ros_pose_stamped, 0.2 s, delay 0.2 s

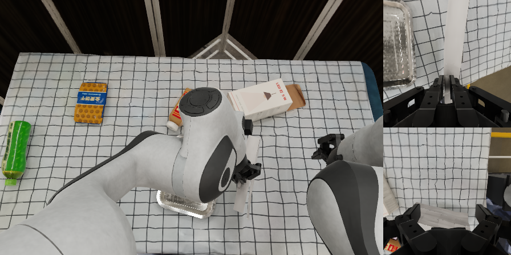R 334 -298 309, 0 -1 -100, -100 -1 0, 85. L 350 -141 207, -19 -34 -92, -16 -92 37, 10. Camera 225 -17 872, 36 0 -93, 2 -100 1
right_pose: {position: {x: 0.3344, y: -0.2979, z: 0.3093}, orientation: {x: 0.710, y: -0.704, z: 0.004, w: 0.005}}
right_gripper: {position: 0.0849}
left_pose: {position: {x: 0.3503, y: -0.1410, z: 0.2074}, orientation: {x: 0.975, y: -0.095, z: -0.081, w: 0.182}}
left_gripper: {position: 0.0100}

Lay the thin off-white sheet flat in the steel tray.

right_pose: {position: {x: 0.3343, y: -0.2978, z: 0.3092}, orientation: {x: 0.710, y: -0.704, z: 0.004, w: 0.005}}
left_pose: {position: {x: 0.3604, y: -0.0817, z: 0.1833}, orientation: {x: 0.976, y: -0.088, z: -0.074, w: 0.187}}
left_gripper: {position: 0.0004}
